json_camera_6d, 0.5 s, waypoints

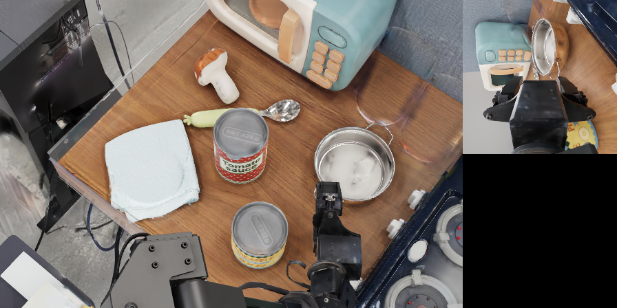R 110 63 838, 10 -67 74, 2 74 67, 48. Camera 852, 0 -42 -91
{"arm": {"position": [0.110, 0.063, 0.838], "rotation": [0.995, 0.051, -0.088, 0.021, 0.741, 0.672], "gripper": 0.048}}

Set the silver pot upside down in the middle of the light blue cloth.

{"arm": {"position": [0.113, 0.073, 0.844], "rotation": [0.989, 0.132, -0.070, -0.049, 0.726, 0.686], "gripper": 0.049}}
